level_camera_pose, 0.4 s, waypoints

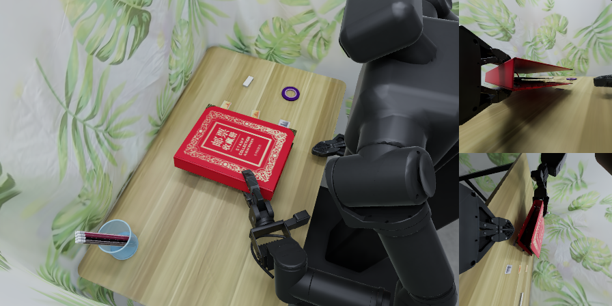R 290 935 566, -98 11 -14, -14 0 99, 0. L 51 889 435, -30 14 94, -4 99 -16, 52. Camera 982, 0 86 51, 100 0 0
R572734392402511486486500599000 L513722359470514594496599484052

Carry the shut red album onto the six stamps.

R573734392402511486486500599000 L518720375470510595495599488013
